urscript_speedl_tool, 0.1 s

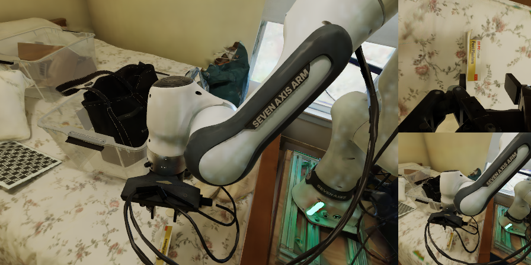R -51 489 243, -5 98 -20, -99 -3 10, 52. Camera 689, 5 65 76, 100 -8 0

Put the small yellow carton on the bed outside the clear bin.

speedl(in_tool([0.001, 0.002, -0.005, 0.00, 0.00, 0.00]), a=5)
rq_move(105)
